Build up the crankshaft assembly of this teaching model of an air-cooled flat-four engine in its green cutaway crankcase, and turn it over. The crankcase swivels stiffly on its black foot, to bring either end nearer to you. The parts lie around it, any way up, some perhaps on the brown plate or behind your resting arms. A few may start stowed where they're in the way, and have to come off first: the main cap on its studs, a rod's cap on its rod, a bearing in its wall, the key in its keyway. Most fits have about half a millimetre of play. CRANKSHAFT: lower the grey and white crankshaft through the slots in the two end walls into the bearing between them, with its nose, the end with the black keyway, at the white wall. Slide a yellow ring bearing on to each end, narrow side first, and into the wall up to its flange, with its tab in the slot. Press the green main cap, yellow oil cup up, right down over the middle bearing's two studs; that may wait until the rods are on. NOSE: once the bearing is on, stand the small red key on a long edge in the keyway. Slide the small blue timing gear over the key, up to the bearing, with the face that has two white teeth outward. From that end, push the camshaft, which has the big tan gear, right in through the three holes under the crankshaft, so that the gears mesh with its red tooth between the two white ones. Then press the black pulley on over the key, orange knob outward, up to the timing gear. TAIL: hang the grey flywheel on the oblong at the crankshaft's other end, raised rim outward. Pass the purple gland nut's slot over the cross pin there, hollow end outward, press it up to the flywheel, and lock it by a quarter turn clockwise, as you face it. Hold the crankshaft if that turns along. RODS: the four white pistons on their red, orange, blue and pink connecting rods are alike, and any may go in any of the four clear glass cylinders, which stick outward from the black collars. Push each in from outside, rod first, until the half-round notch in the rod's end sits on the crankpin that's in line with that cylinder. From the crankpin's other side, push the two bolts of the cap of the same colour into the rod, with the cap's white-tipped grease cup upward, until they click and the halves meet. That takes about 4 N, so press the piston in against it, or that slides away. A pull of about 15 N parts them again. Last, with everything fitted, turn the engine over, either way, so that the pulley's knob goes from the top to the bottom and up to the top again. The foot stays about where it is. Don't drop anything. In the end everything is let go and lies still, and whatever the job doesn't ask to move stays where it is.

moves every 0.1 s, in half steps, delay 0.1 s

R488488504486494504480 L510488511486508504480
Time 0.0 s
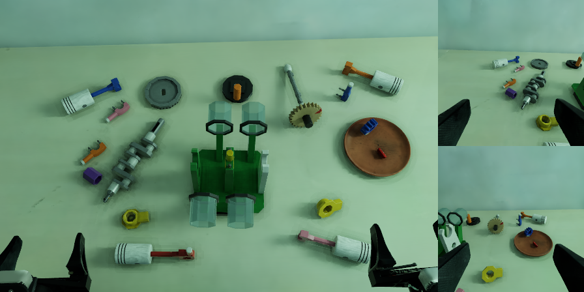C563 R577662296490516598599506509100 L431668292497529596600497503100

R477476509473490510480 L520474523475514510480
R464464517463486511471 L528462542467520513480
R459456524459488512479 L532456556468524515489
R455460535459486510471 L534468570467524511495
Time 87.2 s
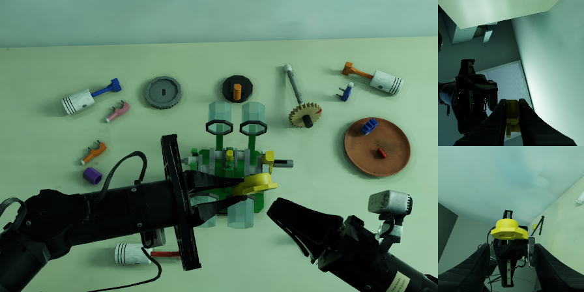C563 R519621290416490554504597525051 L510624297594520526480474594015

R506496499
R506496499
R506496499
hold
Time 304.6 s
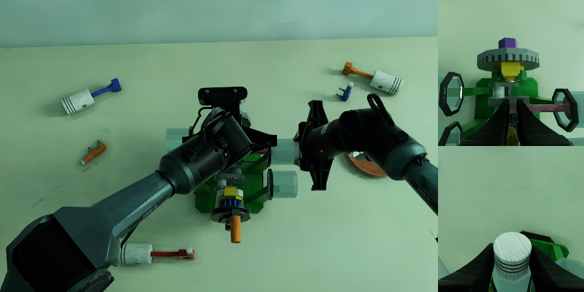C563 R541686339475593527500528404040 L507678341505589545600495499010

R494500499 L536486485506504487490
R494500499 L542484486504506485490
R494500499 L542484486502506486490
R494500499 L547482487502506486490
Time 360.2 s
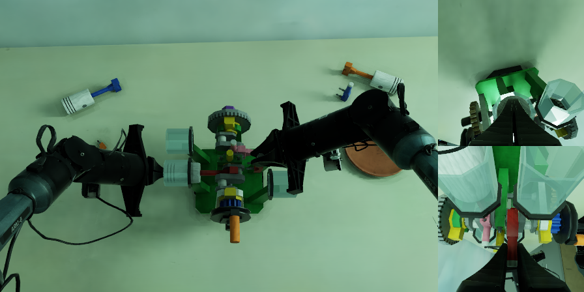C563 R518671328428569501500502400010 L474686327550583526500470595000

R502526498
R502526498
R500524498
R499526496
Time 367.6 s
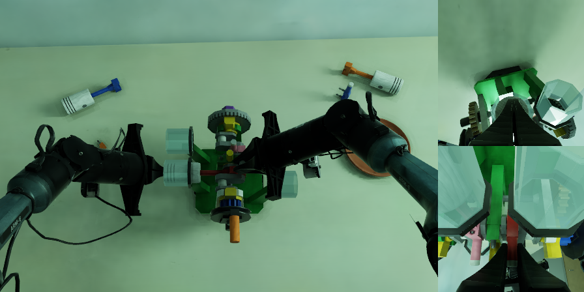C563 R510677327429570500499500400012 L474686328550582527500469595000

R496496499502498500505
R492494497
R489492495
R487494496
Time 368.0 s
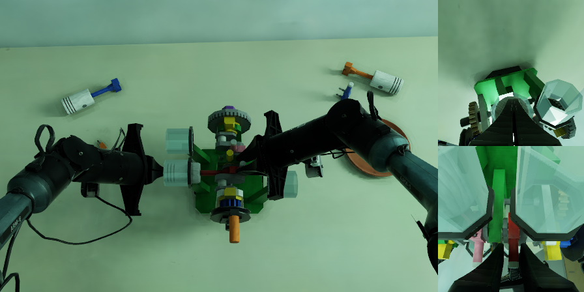C563 R511678328429571501499500400019 L474686328550582527500469595000

R504482497 L476502503500496498500
R522472499 L455504509498492498500
R537462503500500500500 L434512518493484493500
R550458511 L428516522490476489500
R540468510502502498500 L446518518491480491500
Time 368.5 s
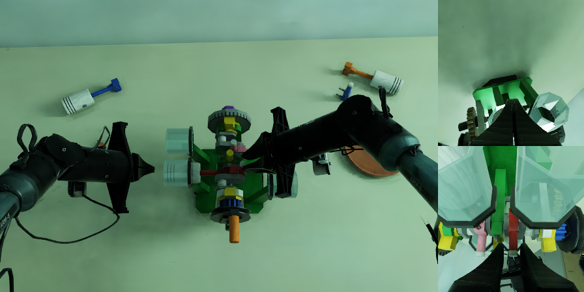C563 R515674328429571501499500400019 L465686330550582528494471595000

R540484528503504493500 L450518517490480489500
R543496546505506491500 L448520518490478487500
R547502558506508489500 L448518520490478487500
R554512563504508487500 L444518520492476487500
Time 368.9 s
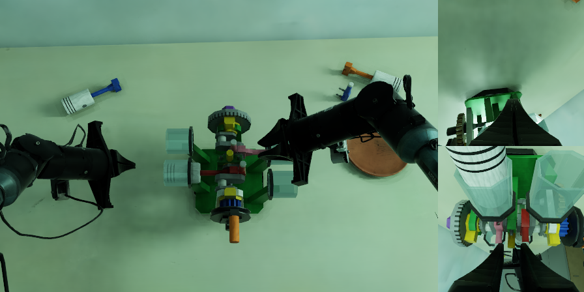C563 R522670334432573506496504400019 L455690332550581530480477595000

R556518563504510485500 L444516520492474487500
R556520563504510487500 L445514522494474487500
R558520562504510487500 L442514520494474487500
R560520564504510485500 L440514521494474487500
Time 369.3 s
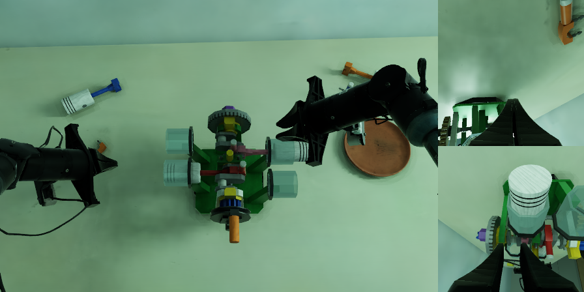C563 R531672344438577513490508401019 L446693335551579534465483592000

R560520562504510485500 L442512520496476486500
R563522560504512485500 L442512518496476486520
R565522559502512488500 L440514517498474484520
R565522557502512488500 L441514515498474484513
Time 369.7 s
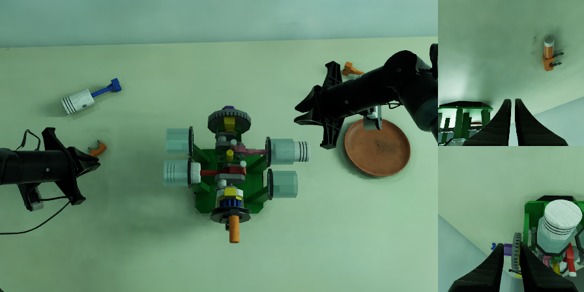C563 R542674354445581519485513402019 L435696337551577538451489587012

R567522557504512487500 L441514513498474486505
R569524555504510485500 L441514513498474486505
R567524555504510485500 L441514513498476486500
R570524552502512488500 L456522518500478488500
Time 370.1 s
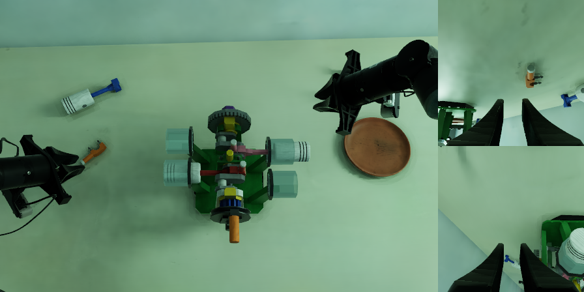C563 R553677363452584524480517403019 L425699337550575544438495578023

R572526550502512488500 L471530522500482488500
R572526548502512488500 L479532525501484490500
R573526546502512486500 L487522522501488494500
R575528546502512486500 L490510516502492500500
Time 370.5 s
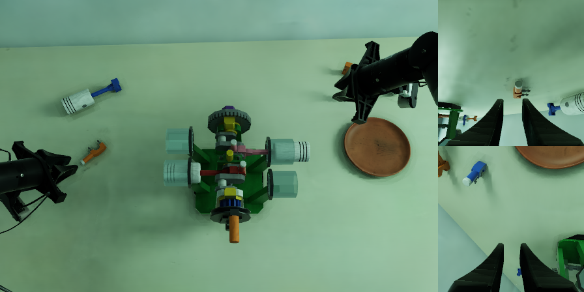C563 R564680371460587529475520405019 L421704339551572548431501572023

R573528544502512488500 L492502511
R577528543502512488500 L491502509
R579530541502512488500 L493502507
R576528539502512488500 L495500507
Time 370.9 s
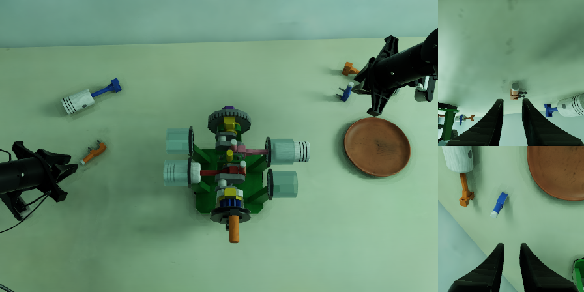C563 R576684378469589533470523407019 L420704340550571549430500571023

R578530537502512488520 L495500507
R580530535502512486520 L497500505
R580532533502512486509 L498500502
R581534531502512486514
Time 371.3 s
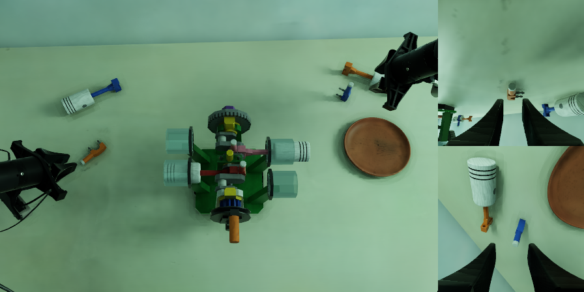C563 R589688384477591536466527410038 L420704341549571550429499570023

R577532527502512488514
R568530524503510490507
R556524522503508492500
R541526520503506493500
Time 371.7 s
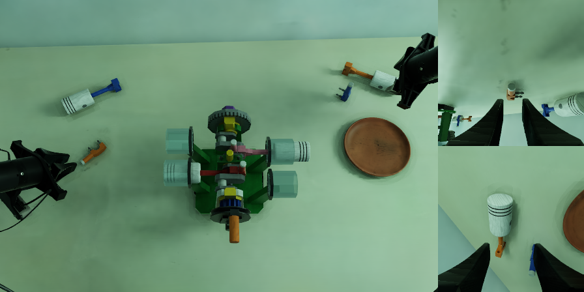C563 R601692387485592537462529412052 L420705341549572550429499570023

R529526520501504494500
R521526517
R516524516501502496500
R514522510
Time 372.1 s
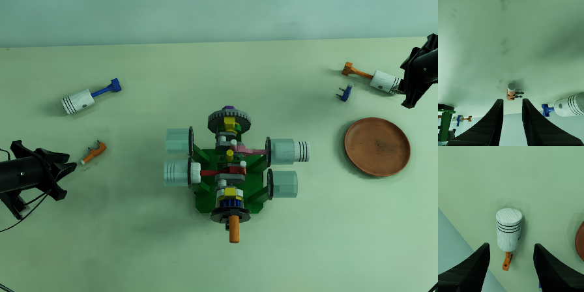C563 R605696390488592538461531413052 L420705341549572550429499570023

R514520510
R514518512502502498500
R514518514
R512514510501502496500
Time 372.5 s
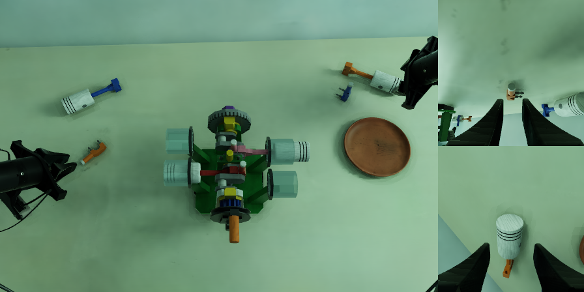C563 R606698391489592538460531414052 L420705341549572550429499570023

R509510507
R507508505
R505506505
R503506506
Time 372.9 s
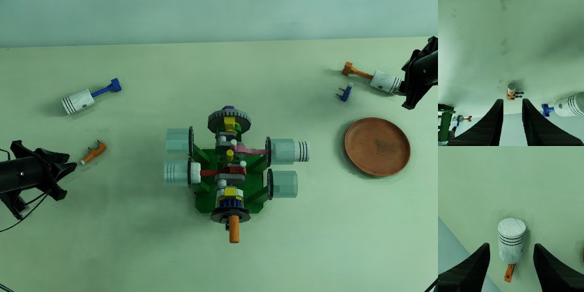C563 R607699391490592538460531414052 L420705341549572550429499570023

R503504506
R501502504
hold
hold
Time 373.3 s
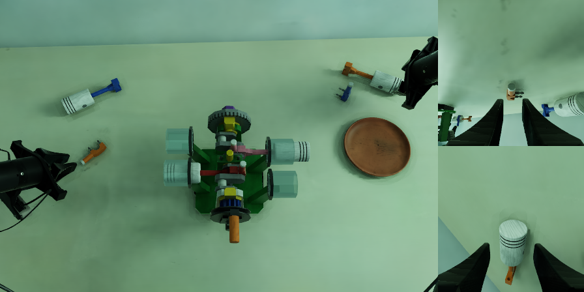C563 R608700392491592538460532414052 L420705341549572550429499570023

hold
R499516504504502497500 L510512511500502498500
R497530508505502495500 L519520518
R497538508503502495500 L521524521
R495530509 L521520521
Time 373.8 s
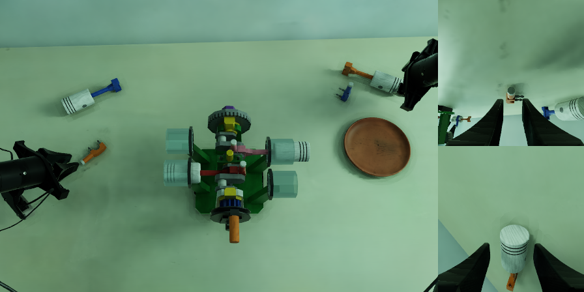C563 R609703393493591540459534415052 L421707342549571550428501570023

R493526509 L519516518
R493522507 L514514514
R493516507 L512512512
R495510505 L512510512
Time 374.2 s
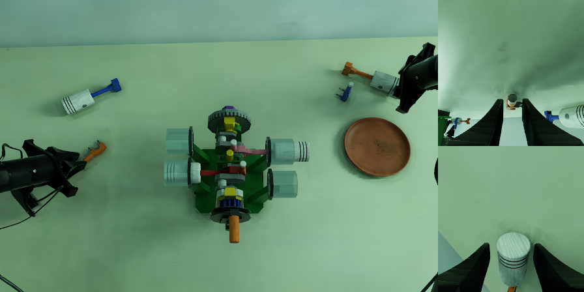C563 R609707394494591540459535416052 L423710344549571550428501570023

R495512507 L512508512
R493514507 L512508512
R493512507 L510508511
R493508505 L507504507
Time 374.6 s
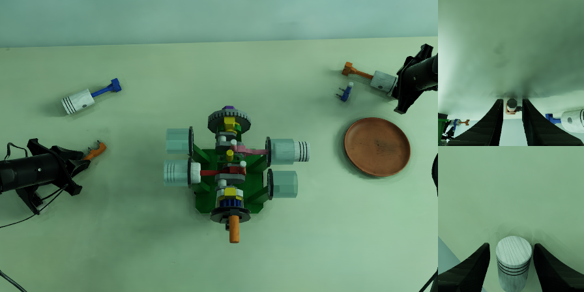C563 R609709395494591540459535416052 L424712346549571550428501570023

R494502503 L507502503
R496500501 L504502501
R496500501 L504502501
R496500501 L506502501
R496500501 L504502499
L504502499
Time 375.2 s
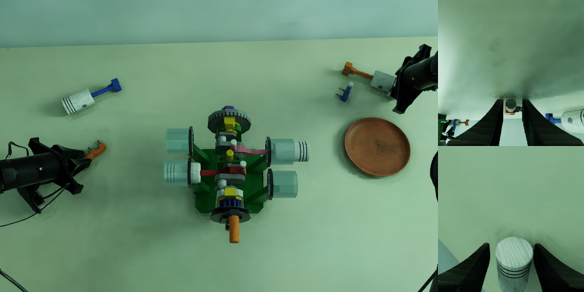C563 R608710395494591541459535416052 L425712347549571550428500570023

hold
R500500498500500500484 L504502499500502500485
R500500498500500500484 L502502500500502500485
R500500498500500500493 L502502498500502498493
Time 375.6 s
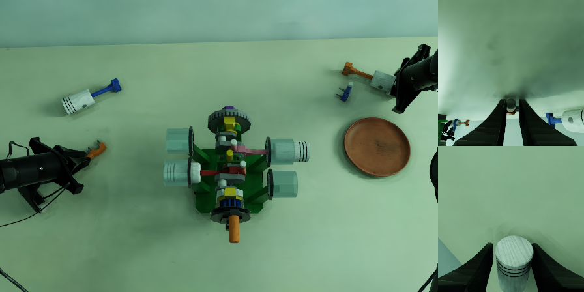C563 R608710395494591541459535416042 L425712347549571550429500570013

hold
hold
hold
R500500498500500500460 L502500498500500500489
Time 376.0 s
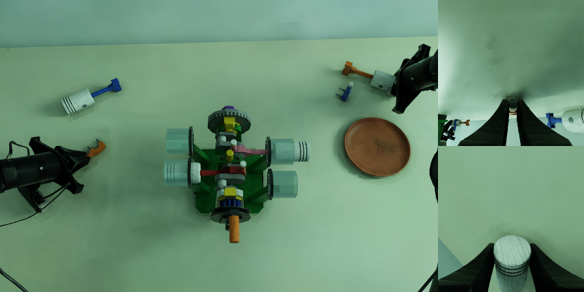C563 R608710395494591541459535416040 L425712347549571550429500570011

R500500498500500500460 L502500498500500500489
R500500498500500500461 L502502498500500500490
hold
hold
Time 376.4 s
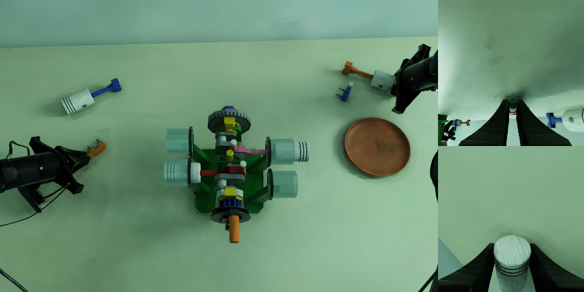C563 R608710395494591541459535416040 L425712347549571550429499571010

hold
hold
hold
hold
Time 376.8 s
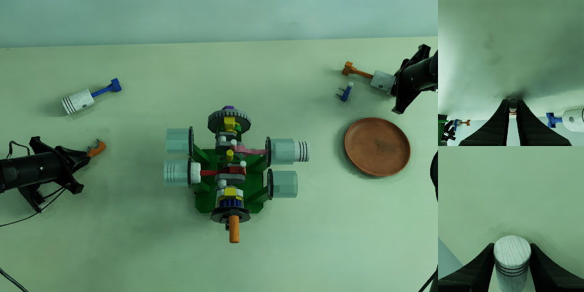C563 R608710395494591541459535416040 L425712347549571550429499571010

R498476498 L504474501500502500490
R495450497 L508448503502506502490
R485424478500492500490 L526428510505520509490
R477400465504488499490 L543412518512532516490
